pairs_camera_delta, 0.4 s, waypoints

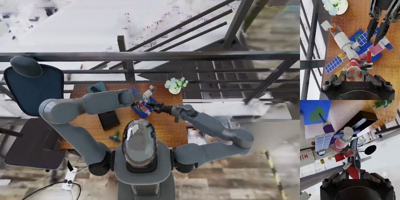R -22 38 1259, -93 -18 33, -37 60 -71, 22. L -108 -1 1243, 9 3 100, 12 99 -5, 34. Camera 1370, 0 -48 -88

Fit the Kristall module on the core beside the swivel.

R: position x=+0 y=+0 z=+0 grip=+1 | L: position x=+7 y=-4 z=+0 rotation rx=-1.1 ry=-2.8 rz=+5.3 grip=-34
